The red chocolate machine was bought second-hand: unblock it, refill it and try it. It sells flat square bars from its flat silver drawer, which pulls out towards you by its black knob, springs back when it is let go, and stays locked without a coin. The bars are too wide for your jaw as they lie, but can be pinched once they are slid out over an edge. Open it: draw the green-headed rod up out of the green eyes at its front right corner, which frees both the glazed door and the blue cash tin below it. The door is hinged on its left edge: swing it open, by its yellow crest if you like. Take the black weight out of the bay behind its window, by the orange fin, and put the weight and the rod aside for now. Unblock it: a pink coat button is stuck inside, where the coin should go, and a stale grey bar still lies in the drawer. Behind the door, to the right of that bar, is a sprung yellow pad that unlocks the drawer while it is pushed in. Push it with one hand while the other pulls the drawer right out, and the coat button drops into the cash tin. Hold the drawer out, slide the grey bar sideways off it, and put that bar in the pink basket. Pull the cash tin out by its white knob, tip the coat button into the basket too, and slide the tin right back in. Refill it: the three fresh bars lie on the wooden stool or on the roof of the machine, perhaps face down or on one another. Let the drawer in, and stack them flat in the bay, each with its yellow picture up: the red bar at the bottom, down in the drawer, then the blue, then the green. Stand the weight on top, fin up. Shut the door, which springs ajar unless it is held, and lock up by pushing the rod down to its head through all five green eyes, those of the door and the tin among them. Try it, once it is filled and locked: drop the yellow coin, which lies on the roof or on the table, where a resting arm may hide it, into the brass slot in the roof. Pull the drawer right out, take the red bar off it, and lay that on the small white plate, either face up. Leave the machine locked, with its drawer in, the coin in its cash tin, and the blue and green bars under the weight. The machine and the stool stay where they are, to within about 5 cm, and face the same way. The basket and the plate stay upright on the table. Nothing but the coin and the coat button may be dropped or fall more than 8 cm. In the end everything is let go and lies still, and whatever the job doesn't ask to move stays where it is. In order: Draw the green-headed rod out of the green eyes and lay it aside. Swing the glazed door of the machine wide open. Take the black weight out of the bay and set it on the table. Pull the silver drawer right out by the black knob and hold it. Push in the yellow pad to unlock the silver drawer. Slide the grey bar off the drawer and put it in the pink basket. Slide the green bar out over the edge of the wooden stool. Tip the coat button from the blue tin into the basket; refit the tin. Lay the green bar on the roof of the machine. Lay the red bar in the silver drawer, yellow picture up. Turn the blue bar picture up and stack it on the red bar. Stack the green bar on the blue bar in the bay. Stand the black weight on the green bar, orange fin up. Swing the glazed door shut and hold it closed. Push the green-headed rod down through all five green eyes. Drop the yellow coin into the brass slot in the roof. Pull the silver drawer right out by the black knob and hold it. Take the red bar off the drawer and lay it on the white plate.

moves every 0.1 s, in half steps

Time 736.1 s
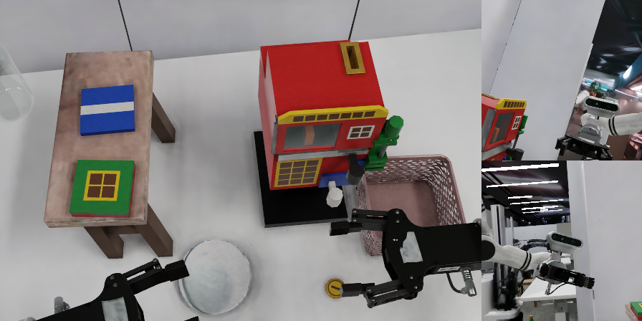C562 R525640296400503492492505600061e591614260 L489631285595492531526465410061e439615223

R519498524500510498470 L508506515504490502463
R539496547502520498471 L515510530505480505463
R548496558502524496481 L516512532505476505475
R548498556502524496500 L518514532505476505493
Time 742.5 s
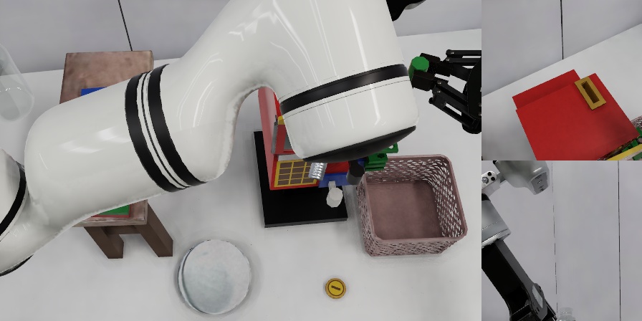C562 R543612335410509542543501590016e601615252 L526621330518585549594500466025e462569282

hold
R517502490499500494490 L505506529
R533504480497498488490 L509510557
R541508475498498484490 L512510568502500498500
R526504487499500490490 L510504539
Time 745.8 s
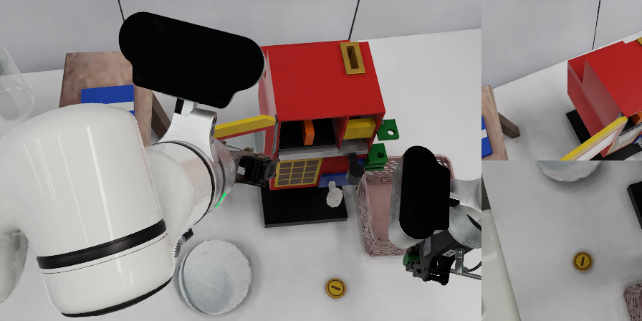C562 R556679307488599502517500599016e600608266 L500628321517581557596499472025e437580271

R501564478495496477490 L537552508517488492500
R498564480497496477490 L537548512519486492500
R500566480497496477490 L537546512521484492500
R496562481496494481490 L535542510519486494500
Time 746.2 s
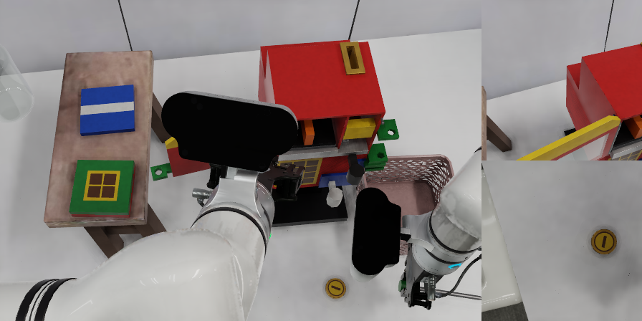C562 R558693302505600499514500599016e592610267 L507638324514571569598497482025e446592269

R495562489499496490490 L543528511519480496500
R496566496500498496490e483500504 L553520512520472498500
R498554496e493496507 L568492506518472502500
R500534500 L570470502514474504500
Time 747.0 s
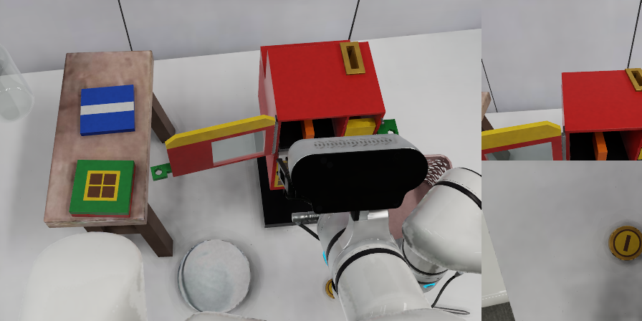C562 R557707301508600499513500599026e588611267 L522637326494559581600499508025e476596269

R500500500
hold
hold
hold
R500472500
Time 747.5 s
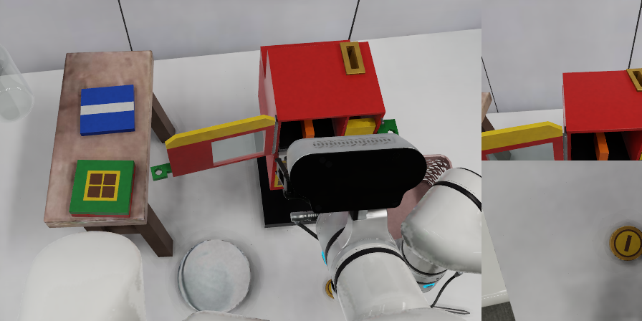C562 R557706301509600499513500599028e588610268 L522637327494559581600499509025e476596270

R500450500
R500448504e526482519
R504470502e520484518 Le502472520
R505476507 Le503466525
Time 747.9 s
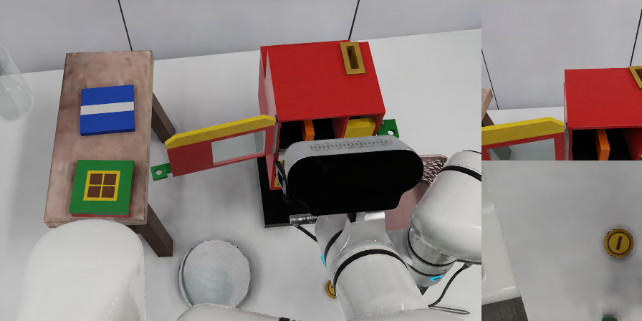C562 R557698301509600499513500599028e591608270 L521638326493559581600499509025e476594271

R504474502 L502496502
R500472502 L500500500
R502476502
R502482502 Le506466521
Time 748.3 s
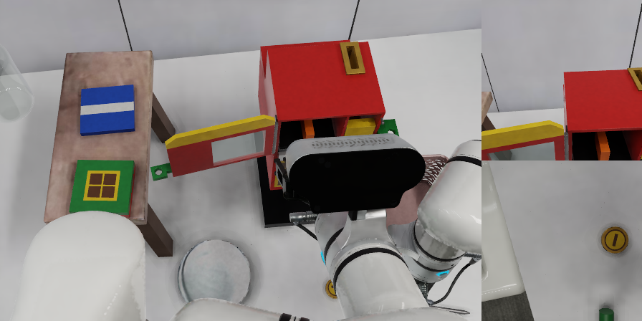C562 R557693301509600499512500599028e592607271 L521638326493559581600499509025e476592272

R500486502 Le505462523
R500486502e511488513 L500494504
R500486502e511486513
R502486504
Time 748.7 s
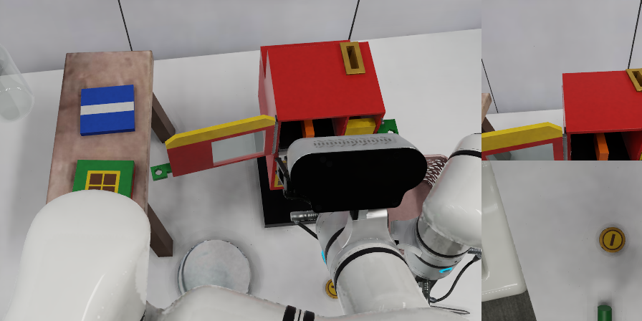C562 R557690301509600499513500599028e593606273 L521637327494559581600499508025e477588274

R502488502 Le506470515
R500494502 Le506472515
hold
hold
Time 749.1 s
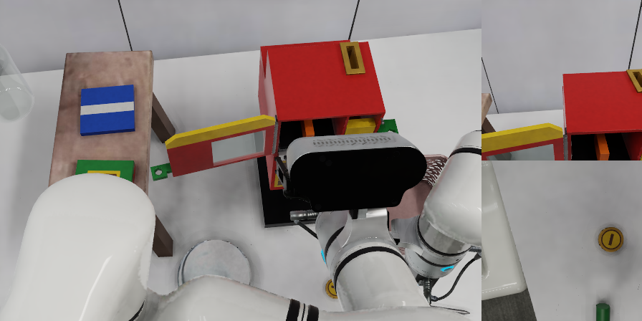C562 R557689301509600499512500599028e593605273 L521637327494558581600499508025e477586276

hold
hold
hold
hold
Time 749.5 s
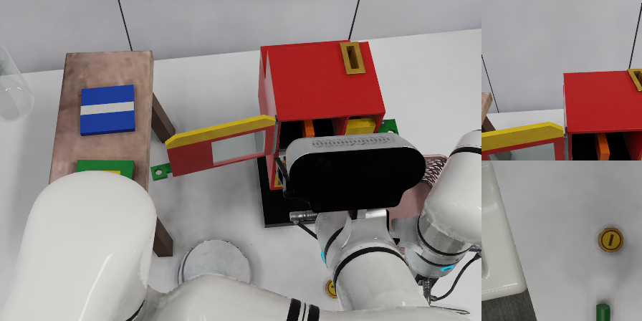C562 R557689301509600499512500599028e593605273 L521637327493559581600499509025e477585276

hold
hold
hold
R497488506506504515500 L500516518
R492476513513510530500 L498530538
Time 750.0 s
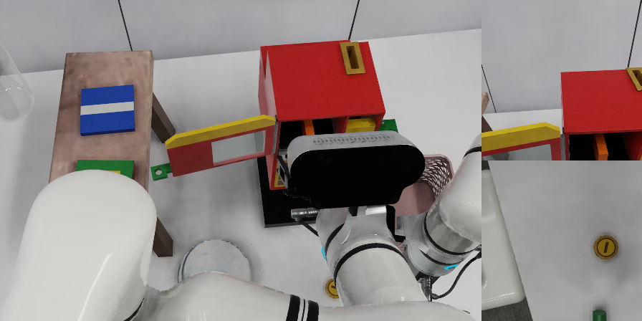C562 R555687302501600502514498599028e597606271 L522639329494559581600499508025e477585276

R498474514514512532500 L493532543
R499474512514512532500 L494528538
R495474509514510534500 L497522526e499486506
R497476510514510534500 L496514518e503482508
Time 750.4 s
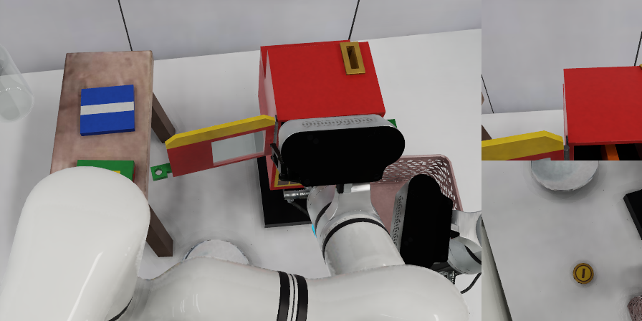C562 R553681306477596514523492597028e611607259 L521645335494559581600499509025e476584277

R497474510514512534500 L499504510500500502475
R497474512514512532500 L498500504500500502475
R495474511514512532500 L500500502500500500487
R493474509514512534500 L500500502500500500491
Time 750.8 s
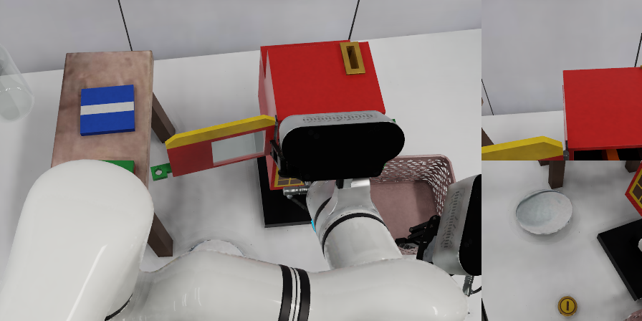C562 R551675309456586527532488594028e618608244 L521645336493559581600500508010e476583277

R493474509514512536500 L500500500500500500491
R495474509512512534500 L500500500500500500491e505484507
R497474512512514534500e494506433 L500496482e509482505
R495474511512512534500e485510438 L502490464
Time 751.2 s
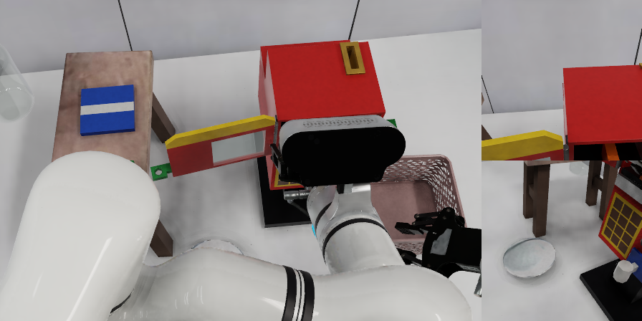C562 R549669312439569539541486590028e619609231 L521644334493559581600499508010e477581278

R491474509512514536500 L504492448498502500491
R490472513512514538500 L503494436496506500491
R490474513512514538500 L498494431488514501491
R490472513512514536500 L490492434482520502491
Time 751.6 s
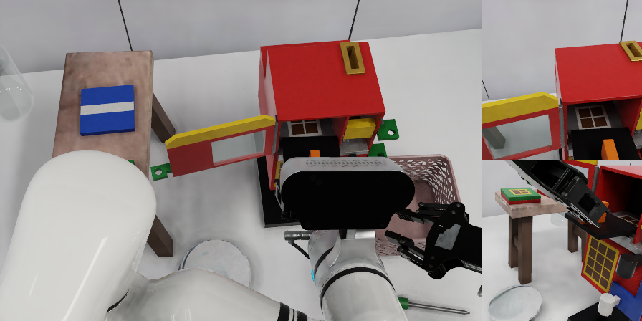C562 R548663315428547551551488585028e614611222 L522643320500564577600500500010e474581278

R489472511510512535500 L485520454482522496491
R489474509510510533500 L484552468483522490491
R489482507507508525500 L484552478487516492491
R489482505505506523500 L490550485491514493491
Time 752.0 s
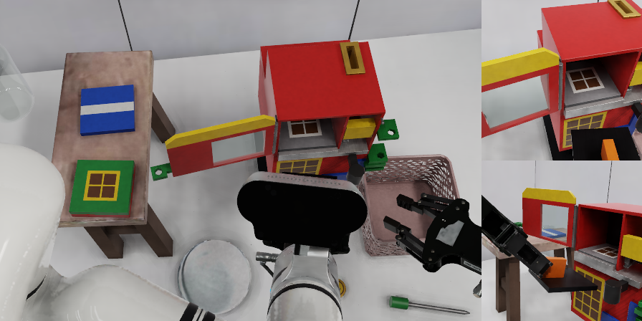C562 R546658317424530558558492581028e606614220 L520650314513571569599495487010e463581279

R491480507507506523500 L494562485491518491491
R489478509509506523500 L490572483489518489491
R487478509509506525500 L493570491497518490491e425552455
R487476509509506525500e486508516 L496572496505518493491e433568440
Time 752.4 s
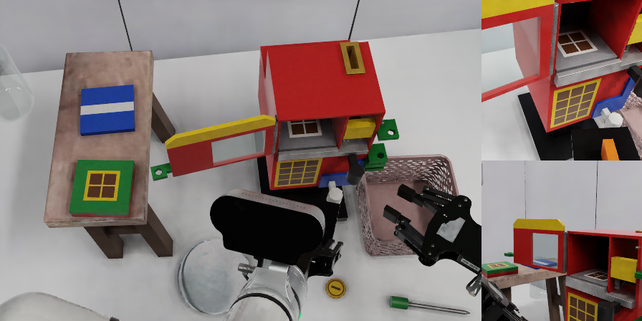C562 R545654319424512563563497577028e601617222 L519664312529571564595487471010e448588273

R487476509509506525500e492506519 L497578492505516491491
R492488503504502515500 L507576491509518493491
R494496499 L509572495514518498491
R496496500 L513570493516516498491e487572418
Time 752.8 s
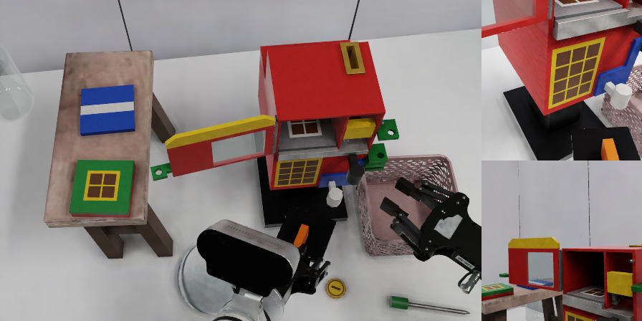C562 R545652320424504565565500576028e600618224 L520679313539564566590489458010e443599262

R496498500 L511572489514512504491e505580408
R496498498 L506576487511504507491
R496498498e516494500 L512568487513502510491
Re518494500 L514564487509502507491e545546439
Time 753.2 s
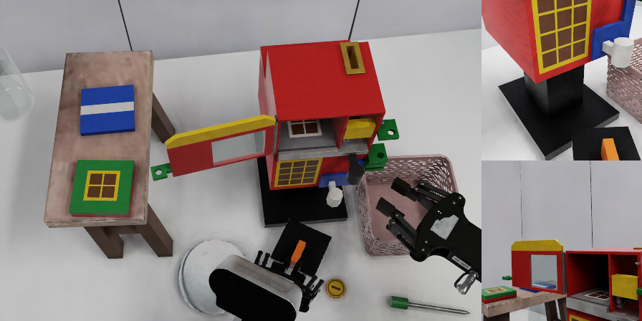C562 R543651320424503564565500576028e601617224 L519692312537560571589499455010e447611248

R506502501 L511562489e543540439
L505550489
L509536491
L510516497500502500515
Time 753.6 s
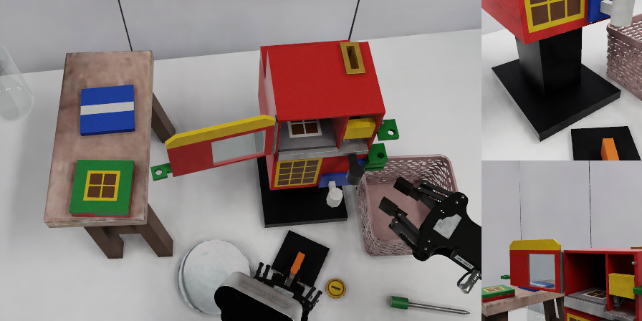C562 R544651320424503565565500576028e602617224 L520703311537559572589500455010e454616240

L506504497500502500515e506506487
L504500496498500498512e501504488
L502502496
L504502496
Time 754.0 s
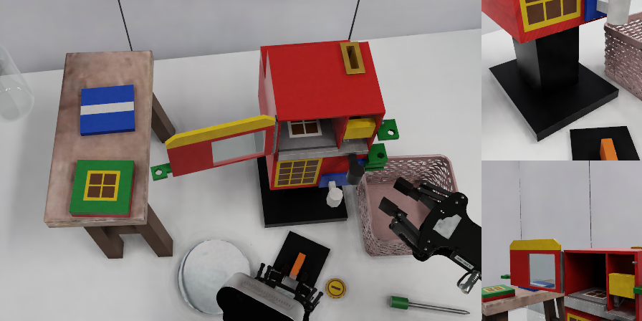C562 R544651320424503565565500576028e602617224 L521703311537559572589501454023e454617238

L502502498
L502500498
L502478498
L500462498
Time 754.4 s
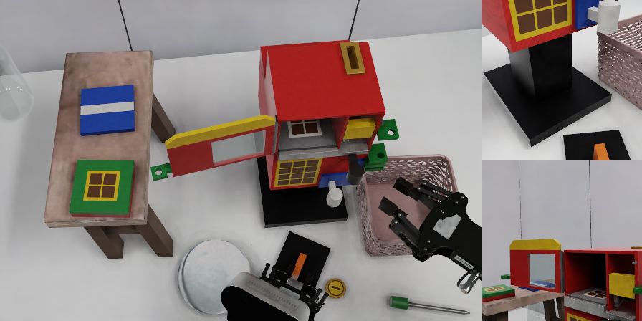C562 R544651320424503565565500576028e602617224 L523700310538559571588500453023e453617238

Re514494502 L490464501e473500477
Re516494502 L484484500e485504470
L492490497
L496484498
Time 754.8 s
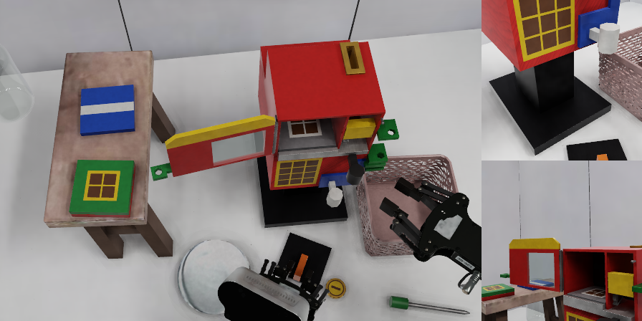C562 R545652320424504565565500576028e604616225 L522695310538559571589499454023e449617235

L494482501
L492486501e491500487
L494488499e494502483
L496490498
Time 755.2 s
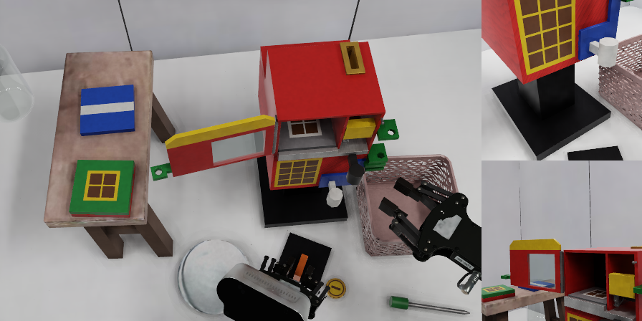C562 R544651320424503565565500576028e604616225 L522692310538559571589500454023e447617234

Re514494502 L496490500
Re516494502 L494490501
L494494501
L496498500
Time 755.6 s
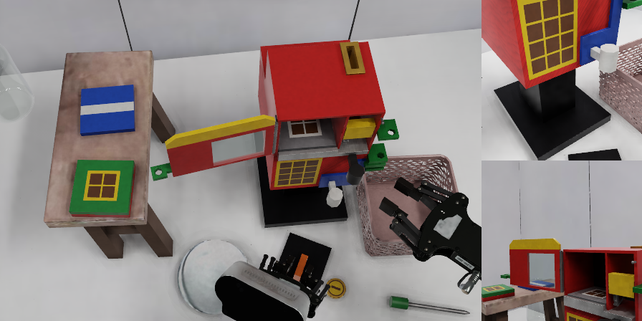C562 R544651320424503565565500576028e606616225 L521690310537559572589499454023e446616234

Le501502490
hold
hold
hold
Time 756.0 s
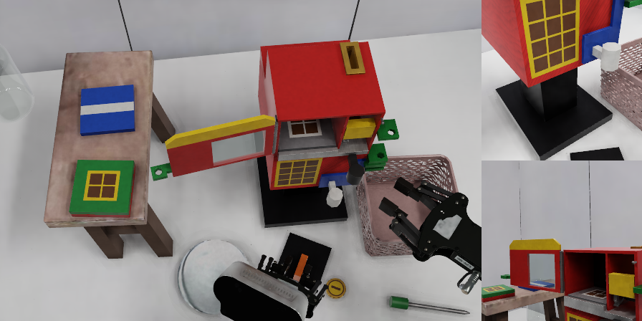C562 R544651320424503565565500576028e606615225 L521690310537559572589500454023e446616233

hold
hold
hold
L503470508506502497476
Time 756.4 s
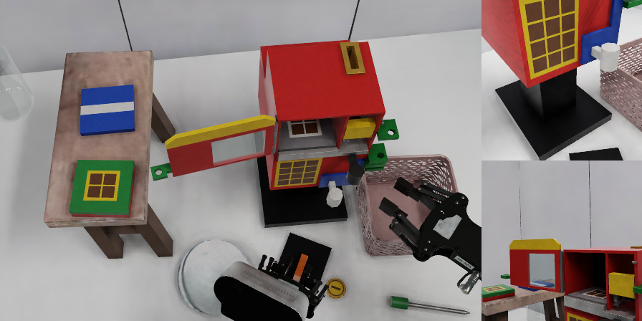C562 R544651320424503565565500576028e606615225 L521689310538558572589499454018e446616233

L506440515511506493476
L502432518513506493488
L494464513508502497500e485496490
R486504513 L497460510506502497500e485496486
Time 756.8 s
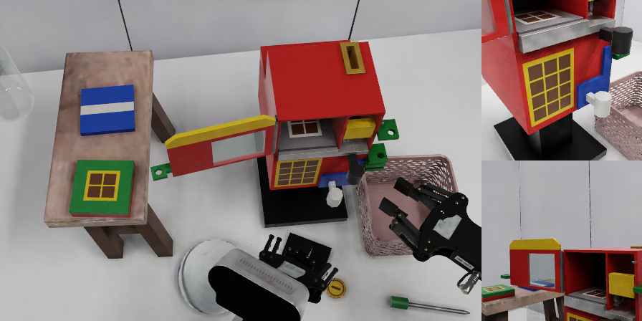C562 R544652321424503565565500576028e606616226 L523677313543551575587499451000e442615232

R473506523 L497442506507500493500
R465506526 L499430510507500489500
R476504515 L491464507
R483502510 L495464509504498496500
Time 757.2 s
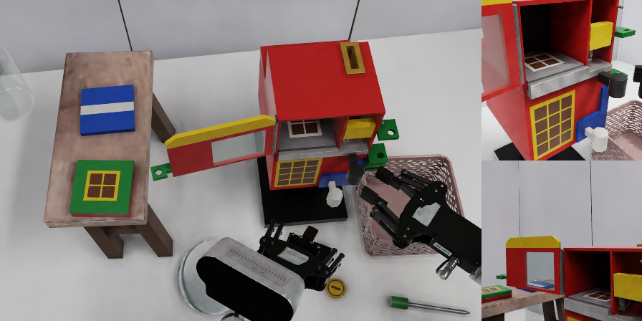C562 R539652325424503565565500576028e604617229 L523666315546545576587496450000e438614231

R484502512 L503444512507498495500
R480502514e502500516 L506430517509498493500
R487502509e507498513 L499460512506498497500
R495500509 L508466517506496497500
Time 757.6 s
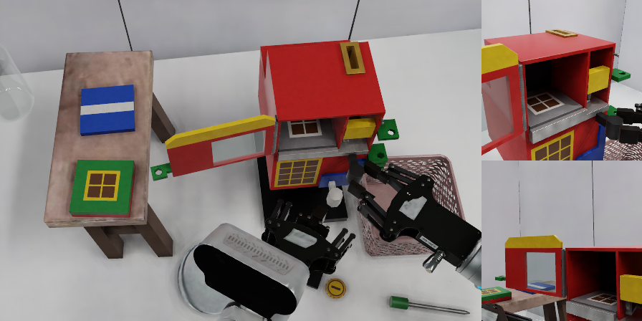C562 R536653327424503565565500576028e603617232 L525655317547539579587495451000e438613232

R495502511 L521454529510494497500
R487500509 L533440532513494495500
R491500505500502500471 L540452539513494495500
R496500502500500500471 L543466547514494500500
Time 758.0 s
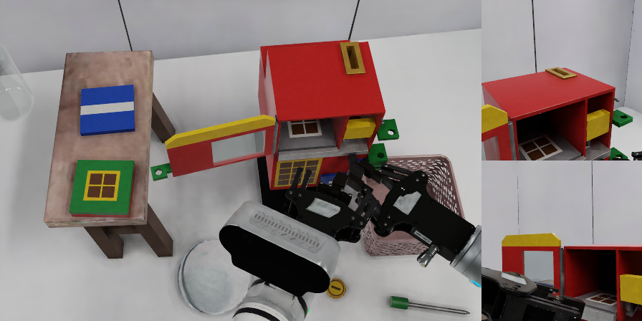C562 R535653328424504565565500576018e603617233 L531645325544531584589497455000e445615235

R500500500500500502483e507496505 L547474548514494502500
R500500500500500502483 L530480552510496499500
R500500502500500500483 L513490558
L501498544e505484547
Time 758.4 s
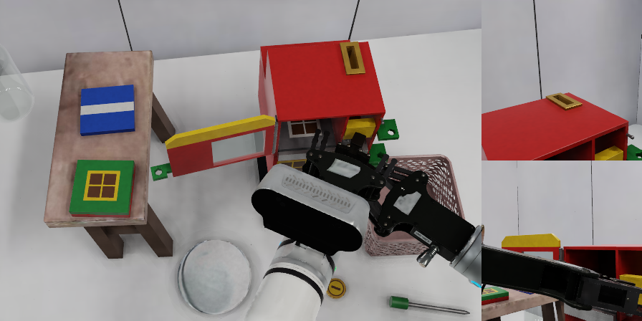C562 R535653328424503565565500576018e604617233 L536642335541526587590499457000e453616241

L503498525e497482542
R501500490 L499500512
R500500480 L493502507
R501500472 L494502503
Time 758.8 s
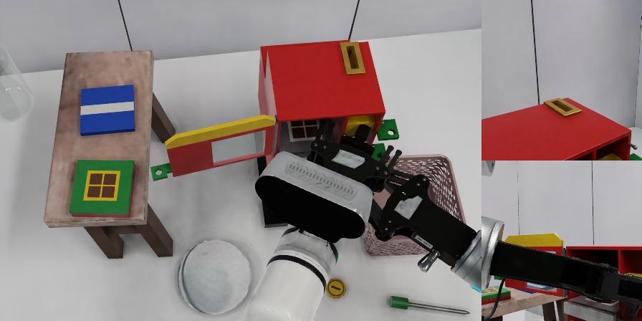C562 R535653327424503565565500576018e604617232 L537642337542526587590499456000e453614245

R503500470 L494502503e495488524
R503500456e516492466 L494502503e493484527
R505500442e515488455 L493500505
R505500436 L496502504
